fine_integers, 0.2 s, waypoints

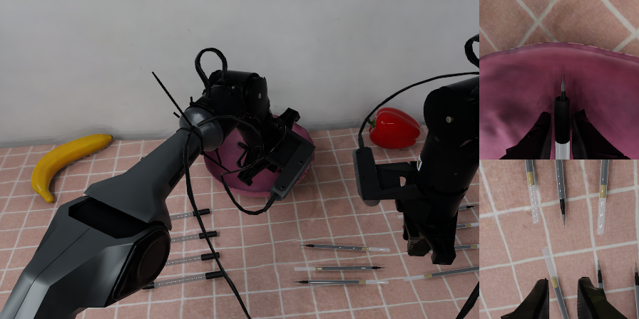R 323 -182 80, -1 -1 -100, 99 -10 -1, 17. L 518 -18 37, 27 -28 -92, -67 63 -39, 13. Camera 22 23 557, 70 4 -71, -1 -100 -7
32325,-18220,7983,-23265,-21026,217,1719,51784,-1824,3723,-11693,27051,-5658,1349

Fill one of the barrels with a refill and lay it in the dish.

32330,-18228,7983,-23265,-21021,229,1746,51761,-1819,3814,-11700,27053,-5683,2036
